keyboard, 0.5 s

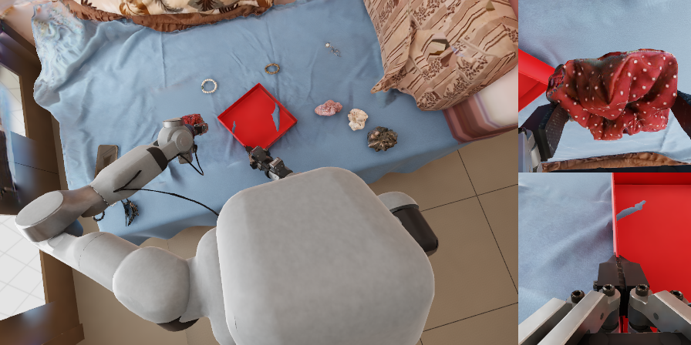R -55 1104 322, -58 52 63, 74 1 68, 2. L -254 1036 389, -4 86 51, -100 -1 -7, 76. Camera 1137, 0 98 19, 100 0 0

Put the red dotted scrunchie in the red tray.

R> f4 x2 L> d7 r1 s10 x40
